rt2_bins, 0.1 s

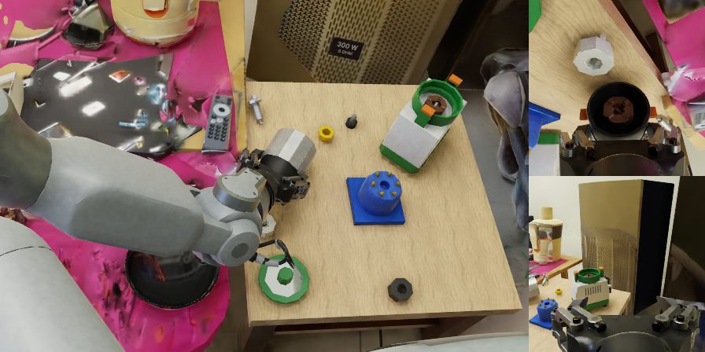R 304 -467 261, 90 35 -27, 37 -93 2, 97. L 511 15 49, 67 -44 -60, 55 84 1, 75. Camera 3 205 869, 50 -16 -85, -9 -99 14

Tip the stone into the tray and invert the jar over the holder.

0 128 128 128 128 128 128 0 123 131 136 117 123 129 165
